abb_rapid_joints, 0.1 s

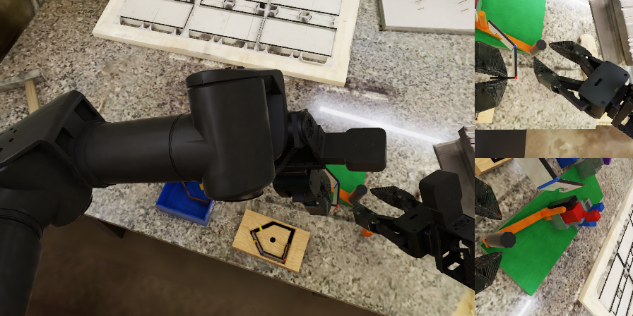R joints -20 -54 28 -122 -54 53 5, 469 -137 98, 50 54 -68, 72 -69 -2, 44. L joints -69 26 -61 -118 36 86 -39, 406 -50 181, 5 -46 -89, -100 -8 -2, 4. Camera 168 42 796, 41 12 -90, 27 -96 0
T_ROB_R: MoveAbsJ [-20.0,-53.7,27.7,-122.1,-53.7,52.9,5.4], vmax, fine, tool0;
T_ROB_R: g_MoveTo 43.6;
T_ROB_L: MoveAbsJ [-69.0,25.7,-61.4,-117.8,36.2,86.5,-39.4], vmax, fine, tool0;
T_ROB_L: g_MoveTo 3.6;

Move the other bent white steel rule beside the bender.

T_ROB_R: MoveAbsJ [-18.7,-57.0,23.6,-125.4,-57.3,54.0,4.1], vmax, fine, tool0;
T_ROB_R: g_MoveTo 43.8;
T_ROB_L: MoveAbsJ [-60.7,22.3,-62.2,-116.3,33.4,85.5,-33.1], vmax, fine, tool0;
T_ROB_L: g_MoveTo 0.0;
